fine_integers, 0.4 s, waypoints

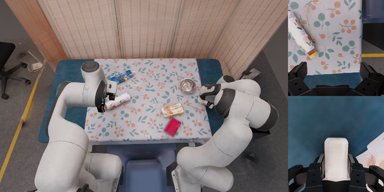R 484 -466 28, -1 0 -100, -79 62 1, 33. L 328 247 318, -1 2 -100, -100 2 1, 85. Camera -81 38 1190, 47 -1 -88, 2 -100 2
48428,-46602,2790,13692,-28204,-122,3328,32815,24730,31781,-21933,22448,307,8490

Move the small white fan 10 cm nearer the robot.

42174,-46846,5735,13739,-28221,-57,3,32813,24729,31779,-21934,22448,308,8489
